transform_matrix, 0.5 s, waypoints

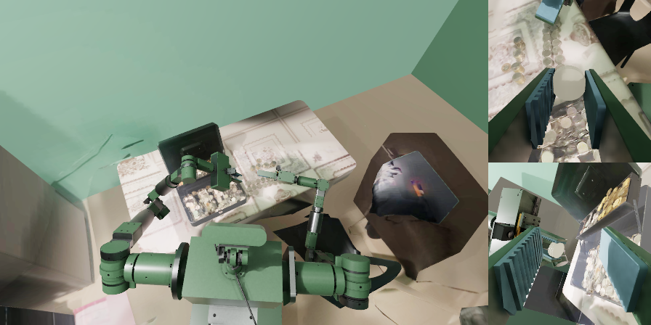R 472 -84 189, 17 98 -3, 43 -10 -90, 43. L 438 18 190, 18 -66 -73, -98 -11 -14, 23. Camera -160 -31 1245, 54 2 -84, 6 -100 1
right matrix: 0.887 0.429 0.172 0.472 -0.142 -0.101 0.985 -0.084 0.440 -0.898 -0.028 0.189; gripper: 0.043
left matrix: -0.015 -0.984 0.175 0.438 -0.744 -0.106 -0.660 0.018 0.668 -0.141 -0.731 0.190; gripper: 0.023

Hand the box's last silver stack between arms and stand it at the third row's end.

right matrix: 0.888 0.323 0.327 0.474 -0.388 0.148 0.910 -0.075 0.246 -0.935 0.257 0.223; gripper: 0.044
left matrix: -0.143 -0.976 0.165 0.457 -0.585 -0.051 -0.809 -0.008 0.798 -0.213 -0.564 0.234; gripper: 0.000
